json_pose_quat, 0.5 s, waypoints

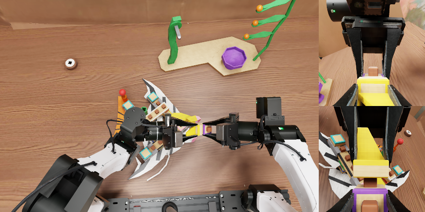R 219 -108 180, 22 89 -41, 91 -3 42, 31. L 214 -63 195, -1 -100 -9, -91 4 -41, 30. Camera 44 46 888, 34 -2 -94, -6 -100 0
{"right": {"position": [0.219, -0.108, 0.180], "rotation": [0.225, -0.521, -0.658, -0.495], "gripper": 0.031}, "left": {"position": [0.214, -0.063, 0.195], "rotation": [0.370, 0.399, -0.620, 0.566], "gripper": 0.030}}

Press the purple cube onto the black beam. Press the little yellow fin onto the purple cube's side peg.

{"right": {"position": [0.219, -0.105, 0.189], "rotation": [0.232, -0.507, -0.657, -0.508], "gripper": 0.000}, "left": {"position": [0.215, -0.061, 0.185], "rotation": [0.372, 0.411, -0.618, 0.557], "gripper": 0.000}}
